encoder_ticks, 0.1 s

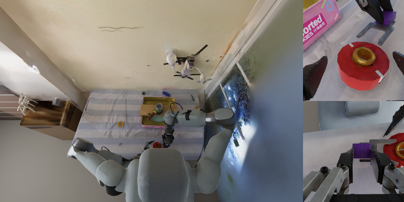R joints 28 58 -93 103 15 22 -66, 220 -78 57, -50 8 -86, 13 99 1, 26. L joints 13 -38 104 -120 -24 -11 -48, 228 -3 31, 56 -70 -44, -82 -54 -19, 88. Camera 36 25 1293, 43 1 -90, 0 -100 -1
2368,2706,993,3225,2222,2298,1300,26,2197,1620,3229,685,1770,1922,1503,88

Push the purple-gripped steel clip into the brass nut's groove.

2369,2719,993,3209,2242,2300,1284,11,2230,1600,3235,724,1859,1930,1442,88
